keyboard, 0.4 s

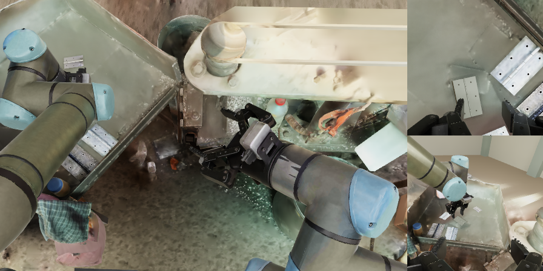R 3 614 243, -67 50 55, 58 -11 81, 86. L -374 921 431, 0 100 0, 7 0 -100, 55. Camera 990, -1 93 36, 100 1 0

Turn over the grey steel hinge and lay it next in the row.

R> x1 L> a12 w14 q6
